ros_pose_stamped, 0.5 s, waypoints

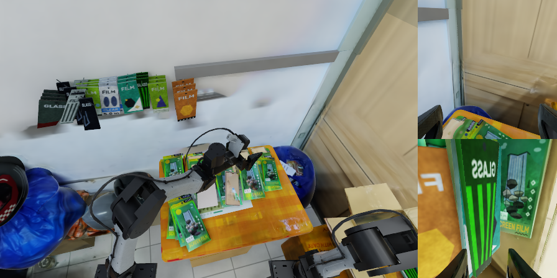R 47 -677 47, 6 -69 -72, 7 -72 69, 34. L 383 -152 246, 50 -87 -2, -86 -50 9, 79. Camera -84 39 869, 63 -3 -77, -2 -100 2
right_pose: {position: {x: 0.0474, y: -0.6767, z: 0.0470}, orientation: {x: 0.927, y: 0.044, z: 0.016, w: 0.371}}
right_gripper: {position: 0.0337}
left_pose: {position: {x: 0.3833, y: -0.1518, z: 0.2457}, orientation: {x: 0.635, y: -0.329, z: 0.589, w: 0.376}}
left_gripper: {position: 0.0788}

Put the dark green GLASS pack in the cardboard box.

right_pose: {position: {x: 0.0493, y: -0.6708, z: 0.1292}, orientation: {x: 0.915, y: 0.042, z: 0.021, w: 0.400}}
right_gripper: {position: 0.0336}
left_pose: {position: {x: 0.3833, y: -0.1519, z: 0.2455}, orientation: {x: 0.635, y: -0.329, z: 0.589, w: 0.376}}
